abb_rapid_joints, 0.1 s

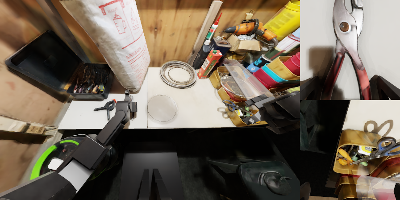R joints -56 90 78 -117 -23 68 56, 343 -487 206, 13 -41 -90, 96 29 0, 99. L joints 5 -15 -32 98 12 35 -73, 483 155 12, 38 2 -93, 3 -100 0, 70. Torso joints 20. Base. Camera 220 26 568, 51 -3 -86, -2 -100 2
T_ROB_R: MoveAbsJ [-56.3,89.6,77.7,-116.5,-22.7,67.7,56.4], vmax, fine, tool0;
T_ROB_R: g_MoveTo 99.3;
T_ROB_L: MoveAbsJ [5.5,-15.0,-32.4,97.9,12.3,35.0,-73.1], vmax, fine, tool0;
T_ROB_L: g_MoveTo 69.6;
Set_torso [20.0];
Set_base [0.0,0.0,0.0];

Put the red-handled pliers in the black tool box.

T_ROB_L: MoveAbsJ [6.1,-15.0,-32.9,97.5,13.4,36.2,-72.5], vmax, fine, tool0;
T_ROB_L: g_MoveTo 70.8;
Set_base [0.0,0.0,0.1];
